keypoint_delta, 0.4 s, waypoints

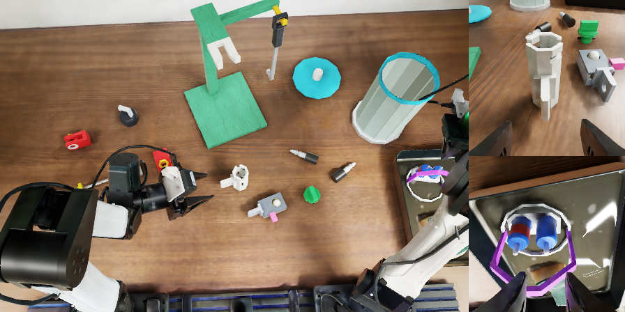R 454 781 302, -4 96 -26, 99 0 -15, 28. L -75 825 248, 89 34 29, 31 0 -95, 49. Camera 890, -1 93 36, 100 1 0

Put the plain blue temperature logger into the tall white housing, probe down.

R501526496495499497495499494 L500500500502500496499500504
